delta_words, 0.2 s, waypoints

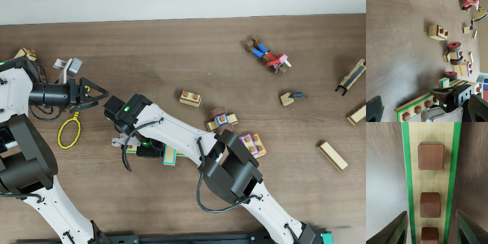R -69 859 243, 16 99 -2, 12 0 99, 40. L -231 761 355, 82 54 19, 56 -82 -10, 74. Camera 896, 0 94 35, 100 0 0

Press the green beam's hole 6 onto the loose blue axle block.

R right 6 down 2 near 4 tipaway 0 close 1 L right 0 tipaway 0 open 1
